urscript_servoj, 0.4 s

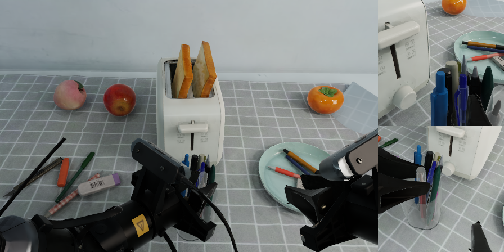R joints 35 57 -29 -17 8 16, 260 -130 195, 71 44 -55, 53 -84 2, 25. L joints -42 100 -34 3 -45 -6, 320 -5 128, 68 -66 -32, -68 -73 5, 29. Camera 16 29 525, 74 -3 -67, -1 -100 3
servoj([0.6061, 1.0033, -0.5003, -0.2990, 0.1348, 0.2833]) # right
rq_move(190) # right
servoj([-0.7291, 1.7531, -0.5975, 0.0460, -0.7784, -0.1124]) # left
rq_move(182) # left

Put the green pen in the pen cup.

rq_move(188) # right
servoj([-0.6771, 1.4684, -0.6761, 0.0799, -0.2365, -0.1305]) # left
rq_move(181) # left
